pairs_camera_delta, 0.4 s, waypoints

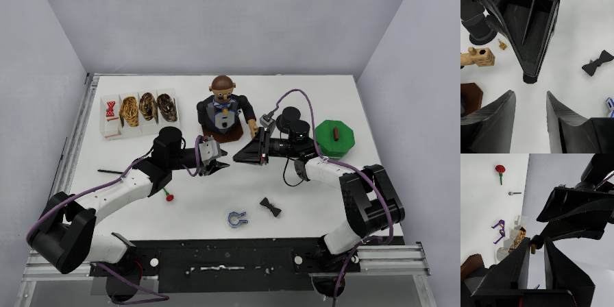R 26 8 904, -98 -7 17, -14 -31 -94, 18. L -13 17 890, 95 -9 31, 19 92 -33, 33. Camera 962, 3 -50 -87

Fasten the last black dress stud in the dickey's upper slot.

R: position x=+0 y=+0 z=-1 rotation rx=+0.8 ry=-0.2 rz=+0.4 grip=-6 | L: position x=+6 y=-3 z=-5 rotation rx=-0.1 ry=-5.4 rz=+0.3 grip=+1
